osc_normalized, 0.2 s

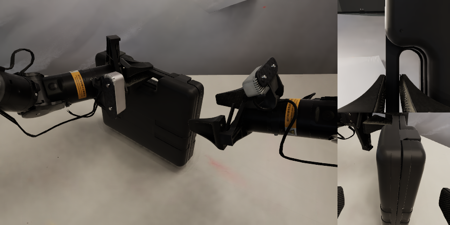R 344 -83 187, 50 79 -35, 81 -57 -13, 100. L 443 41 213, 54 -83 -13, -11 8 -99, 13. Camera 12 -11 492, 73 1 -68, 0 -100 -2

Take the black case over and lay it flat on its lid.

[0.091, 0.131, -0.092, 0.000, 0.000, 0.000, -1.00, 0.002, 0.000, 0.002, 0.002, 0.006, 0.006, 1.00]
